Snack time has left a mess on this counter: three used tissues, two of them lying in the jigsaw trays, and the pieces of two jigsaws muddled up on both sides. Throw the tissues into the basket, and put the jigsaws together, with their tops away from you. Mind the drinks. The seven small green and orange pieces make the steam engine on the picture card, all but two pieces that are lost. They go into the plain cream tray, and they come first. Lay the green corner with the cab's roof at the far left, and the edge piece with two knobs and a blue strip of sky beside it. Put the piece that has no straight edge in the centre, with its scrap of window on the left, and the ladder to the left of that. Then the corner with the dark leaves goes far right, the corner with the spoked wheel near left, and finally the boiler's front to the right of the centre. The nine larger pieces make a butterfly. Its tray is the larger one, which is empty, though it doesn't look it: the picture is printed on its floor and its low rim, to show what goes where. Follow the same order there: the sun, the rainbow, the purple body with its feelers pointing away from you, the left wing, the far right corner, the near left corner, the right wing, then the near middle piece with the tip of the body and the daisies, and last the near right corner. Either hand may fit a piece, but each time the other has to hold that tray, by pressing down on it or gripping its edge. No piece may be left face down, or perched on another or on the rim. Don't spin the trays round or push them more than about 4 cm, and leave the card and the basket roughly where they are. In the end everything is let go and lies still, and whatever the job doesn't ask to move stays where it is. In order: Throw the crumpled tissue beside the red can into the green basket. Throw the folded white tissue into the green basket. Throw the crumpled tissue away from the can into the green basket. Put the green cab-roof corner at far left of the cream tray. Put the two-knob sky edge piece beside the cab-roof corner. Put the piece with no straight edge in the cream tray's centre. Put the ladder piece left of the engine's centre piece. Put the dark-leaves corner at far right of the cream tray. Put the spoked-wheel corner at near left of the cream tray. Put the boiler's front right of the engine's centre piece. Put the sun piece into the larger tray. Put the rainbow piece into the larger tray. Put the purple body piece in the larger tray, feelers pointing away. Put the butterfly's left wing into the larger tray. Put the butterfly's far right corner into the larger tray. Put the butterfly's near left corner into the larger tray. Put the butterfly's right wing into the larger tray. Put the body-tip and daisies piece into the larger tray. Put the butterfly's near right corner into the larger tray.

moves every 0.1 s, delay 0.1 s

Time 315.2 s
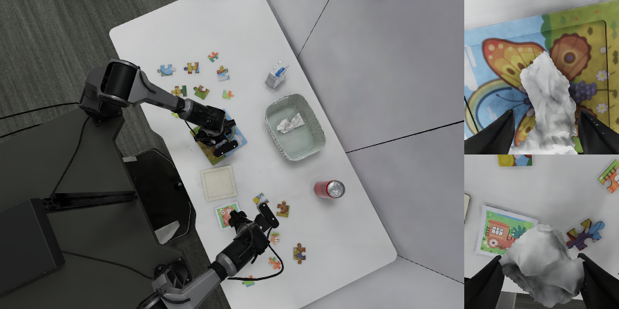C583 R512735217499600498558499419061 L487757296496600501409497458050

L499500500500500500492
L499500500500500500492
L499500500500500500492
L499500500500500500492
L499500501500500500492
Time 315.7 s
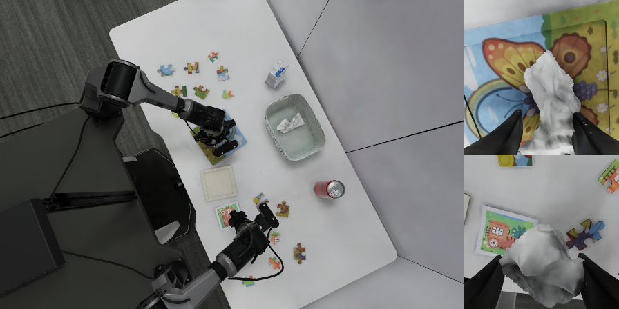C583 R512735217499600498558499419061 L487757296496600501409497458036

L499500501500500500492
L500500500500500500492
L500500500500500500495
L500499500500500500495
L500500500500500500506
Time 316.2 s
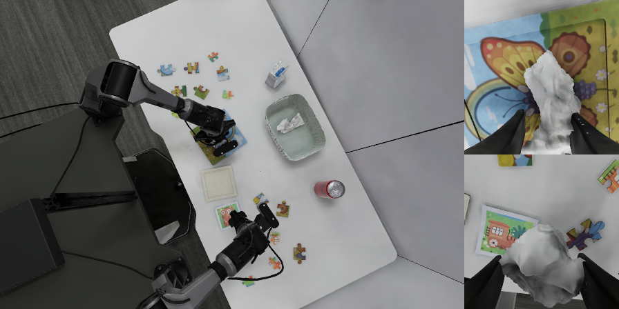C583 R512735217499600498558499419061 L486757296496600501409496458035

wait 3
L500495500
L500490500
L500478500
L502467500
L502469500
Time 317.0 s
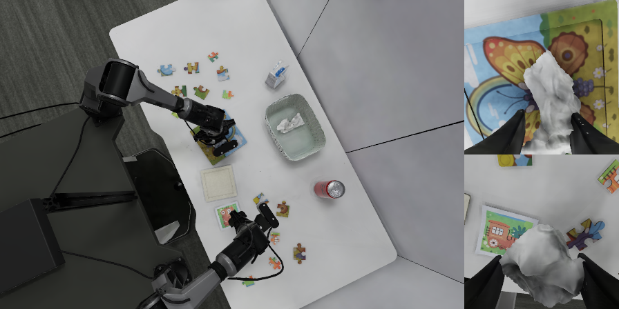C583 R512735217499600498558499419061 L487753296496600501409497458035

L501476500
L500487500
L500492500
L500494500
L501494499
